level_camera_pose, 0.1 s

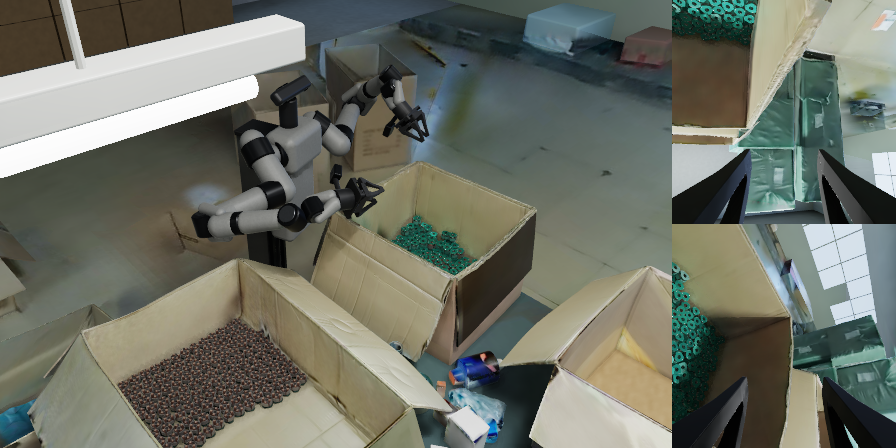R 111 851 1383, 85 19 49, 34 -91 -25, 47. L 292 872 1792, 65 68 -34, 46 0 89, 42. Base. Camera 2072, 0 56 83, 100 0 0
R528713596585519549534409475047 L573718698565568466546500589042 B500500500

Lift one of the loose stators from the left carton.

R528713596585519549534409475048 L573718698565568466546500589043 B509497505
